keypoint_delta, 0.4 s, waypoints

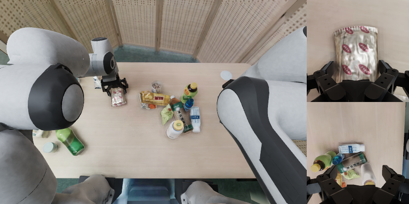R 253 476 167, -1 100 2, -9 1 -100, 85. L -207 776 369, 7 93 -37, -98 0 -20, 85. Camera 791, 1 93 38, 100 -1 0

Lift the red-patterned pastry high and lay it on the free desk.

L500484500511499503490500498
